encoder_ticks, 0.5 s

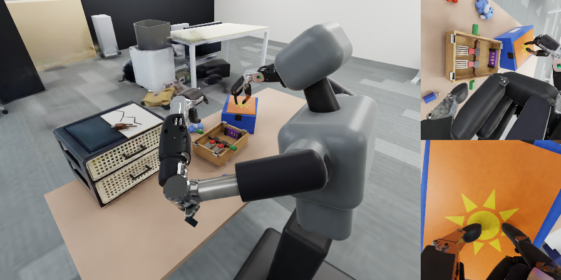R joints -98 -63 101 -46 -7 -36 28, 486 -372 119, 2 1 -100, 72 69 2, 26, tips 23 25 160, 9 59 150, -2 34 79, -16 33 80, -26 24 71. L joints -74 50 -34 -92 -14 -27 -26, 403 54 281, 18 -68 -71, 7 -71 70, 61, tips -23 1 164, -11 76 149, 2 34 81, 17 33 81, 27 23 72. Camera -56 613 679, 49 -64 -59, -80 -61 0
936,1328,3195,1525,1967,1641,2362,26,23,25,160,9,59,150,-2,34,79,-16,33,80,-26,24,71,1211,2613,1656,997,1894,1746,1750,61,-23,1,164,-11,76,149,2,34,81,17,33,81,27,23,72

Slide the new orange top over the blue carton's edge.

939,1284,3201,1467,1979,1653,2357,33,23,25,159,9,59,150,-2,34,79,-16,33,80,-26,24,71,1211,2613,1656,997,1894,1746,1750,66,-23,2,164,-11,75,149,2,34,81,17,33,81,27,23,72
